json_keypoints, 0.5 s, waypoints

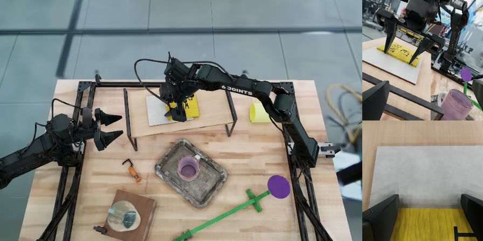R 170 76 166, -11 60 -79, 98 18 -1, 61. L 75 236 210, 27 -96 -1, -86 -25 45, 81. Camera -312 4 1072, 43 1 -91, 1 -100 -1
{"right": {"points": [183.5, 3.3, 260.5, 129.8, 68.8, 166.3, 209.6, 83.0, 165.6]}, "left": {"points": [41.9, 351.3, 210.9, 31.2, 223.3, 232.1, 118.0, 248.4, 187.1]}}

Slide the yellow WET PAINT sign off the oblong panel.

{"right": {"points": [184.3, -3.7, 263.6, 132.3, 59.4, 167.0, 211.4, 73.4, 167.0]}, "left": {"points": [41.9, 351.3, 210.9, 31.2, 223.3, 232.1, 118.0, 248.4, 187.0]}}
